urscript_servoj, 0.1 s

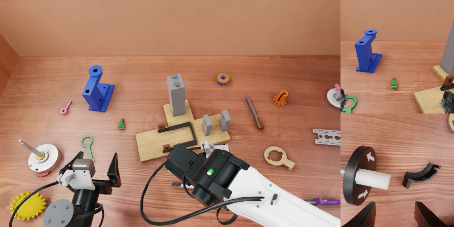R joints 54 88 67 -73 19 51, 188 -83 149, 23 -24 -94, 3 -97 26, 37. L joints -1 2 0 -6 1 0, 242 249 175, 99 -1 -14, -1 -100 0, 92. Camera 54 8 754, 49 8 -87, 5 -100 -6
servoj([0.9495, 1.5305, 1.1737, -1.2762, 0.3285, 0.8859]) # right
rq_move(152) # right
servoj([-0.0106, 0.0380, 0.0002, -0.1084, 0.0119, 0.0072]) # left
rq_move(0) # left

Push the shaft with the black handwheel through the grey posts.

servoj([1.1431, 1.6056, 1.2217, -1.3180, 0.4660, 1.2128]) # right
rq_move(151) # right
